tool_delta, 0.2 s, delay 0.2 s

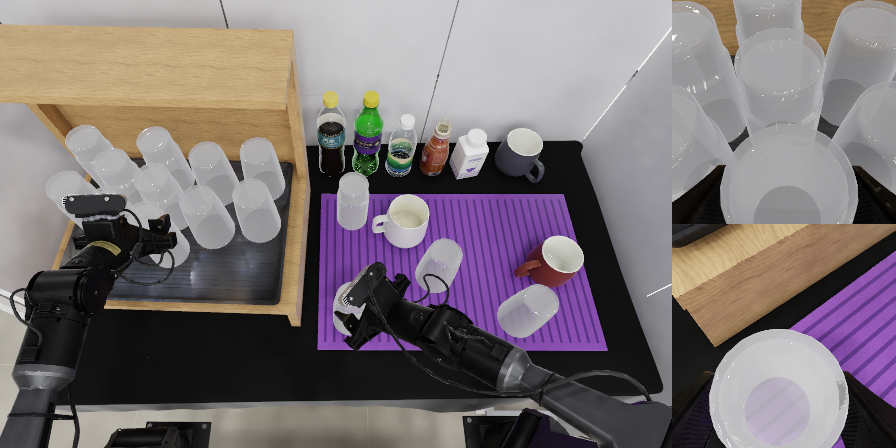R 26 723 227, -54 72 44, 64 0 77, 60. L -315 615 326, 0 64 77, 100 0 0, 60. Camera 865, -1 89 46, 100 1 0

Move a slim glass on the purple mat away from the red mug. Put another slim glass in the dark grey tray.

R491499508500497500459 L495500505499499501459
